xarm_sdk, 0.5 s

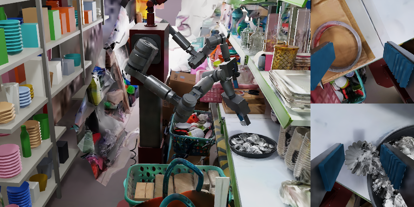R 479 -186 95, 45 28 -85, 50 -87 -2, 44. L 447 138 162, 29 -3 -96, -42 -90 -10, 61. Base. Camera 248 -1894 792, -12 93 -34, 99 13 0
right.set_servo_cartesian([479.4, -186.3, 95.0, -178.5, -31.9, 29.2])
right.set_gripper_position(506)
left.set_servo_cartesian([446.7, 137.9, 161.7, -174.3, -15.8, -26.7])
left.set_gripper_position(706)
base.move(0.0, 0.0, 0.0)

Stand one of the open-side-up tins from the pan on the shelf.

right.set_servo_cartesian([483.7, -138.7, 75.7, -179.0, -32.3, 30.7])
right.set_gripper_position(466)
left.set_servo_cartesian([446.9, 138.0, 161.6, -174.2, -15.8, -26.8])
left.set_gripper_position(709)
